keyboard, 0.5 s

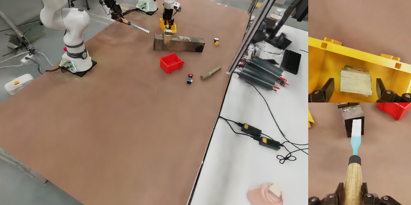R -202 668 1280, 54 83 -11, -20 -1 -98, 33. L 180 828 1520, 7 100 5, 53 0 -85, 68. Camera 870, 5 80 60, 100 -6 0

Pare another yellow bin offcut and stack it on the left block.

R> x33 L> a1 x40
